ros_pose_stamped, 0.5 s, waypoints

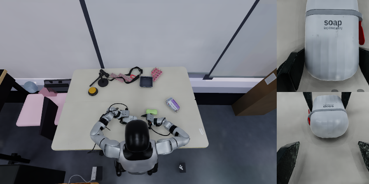R 243 -39 34, 19 91 -36, 98 -22 -3, 81. L 269 70 23, -12 -61 -78, -98 18 1, 67. Camera -159 8 1133, 52 -3 -85, -6 -100 0
right_pose: {position: {x: 0.2427, y: -0.0388, z: 0.0341}, orientation: {x: -0.650, y: -0.510, z: -0.431, w: 0.363}}
right_gripper: {position: 0.0807}
left_pose: {position: {x: 0.2692, y: 0.0704, z: 0.0227}, orientation: {x: 0.606, y: -0.725, z: 0.208, w: 0.254}}
left_gripper: {position: 0.0674}

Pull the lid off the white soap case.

right_pose: {position: {x: 0.2517, y: 0.0120, z: 0.0254}, orientation: {x: -0.642, y: -0.510, z: -0.438, w: 0.369}}
right_gripper: {position: 0.0814}
left_pose: {position: {x: 0.2692, y: 0.0704, z: 0.0228}, orientation: {x: 0.606, y: -0.724, z: 0.208, w: 0.255}}
left_gripper: {position: 0.0264}
